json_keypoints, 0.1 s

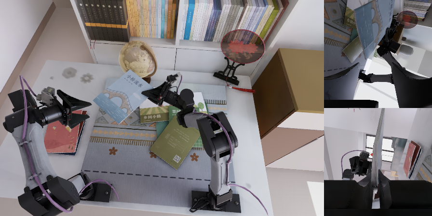R 399 61 227, 36 92 15, 13 11 -99, 7. L 254 266 298, 68 -58 -45, 34 -29 89, 63. Camera -100 -35 966, 50 2 -87, 7 -100 2
{"right": {"points": [356.8, -49.5, 209.2, 397.7, 59.7, 240.6, 401.2, 62.7, 214.0]}, "left": {"points": [172.3, 335.2, 351.5, 268.3, 253.8, 335.0, 240.0, 277.9, 260.6]}}

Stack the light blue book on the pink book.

{"right": {"points": [356.7, -47.5, 205.5, 400.1, 61.4, 233.3, 402.4, 63.7, 213.5]}, "left": {"points": [164.4, 336.8, 356.3, 261.0, 255.0, 344.5, 232.9, 276.0, 268.2]}}
